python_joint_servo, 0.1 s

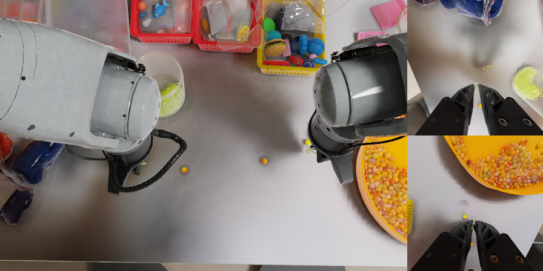R joints 20 -48 -57 -118 -130 -40 -24, 303 -181 48, 0 -1 -100, -100 -9 0, 7. L joints -28 -77 64 -112 114 -26 18, 311 107 48, -1 1 -100, 95 -31 -1, 7. Camera 102 19 827, 29 -3 -96, -9 -100 0
right.servo_j([0.357, -0.835, -1.000, -2.059, -2.274, -0.696, -0.426])
right.gripper.move(0.007)
left.servo_j([-0.483, -1.346, 1.116, -1.952, 1.985, -0.462, 0.319])
left.gripper.move(0.007)

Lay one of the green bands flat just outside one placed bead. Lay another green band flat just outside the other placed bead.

right.servo_j([0.343, -0.804, -0.950, -2.075, -2.190, -0.766, -0.384])
right.gripper.move(0.000)
left.servo_j([-0.487, -1.317, 1.083, -1.965, 1.901, -0.518, 0.282])
left.gripper.move(0.000)
